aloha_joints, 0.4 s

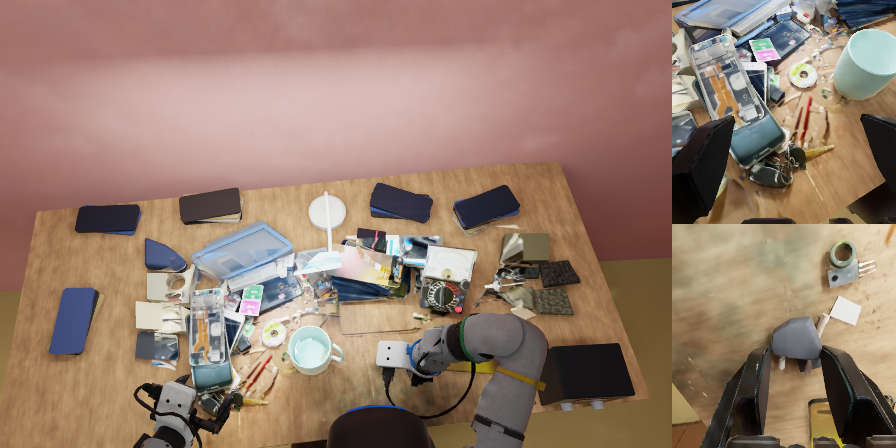R joints -103 -46 124 -21 91 37 -3, 199 -120 21, 0 3 -100, 97 -22 -1, 31. L joints 21 41 72 -49 -14 75 -83, 164 269 176, 75 -33 -57, -39 -92 3, 82. Camera 35 49 1030, 45 -2 -89, -6 -100 -1
[0.373, 0.723, 1.248, -0.859, -0.245, 1.300, -1.457, 1.00, -1.803, -0.807, 2.173, -0.365, 1.585, 0.653, -0.056, 0.38]

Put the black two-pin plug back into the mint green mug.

[0.373, 0.723, 1.248, -0.859, -0.245, 1.300, -1.457, 1.00, -1.922, -0.877, 2.169, -0.431, 1.614, 0.701, 0.002, 0.00]
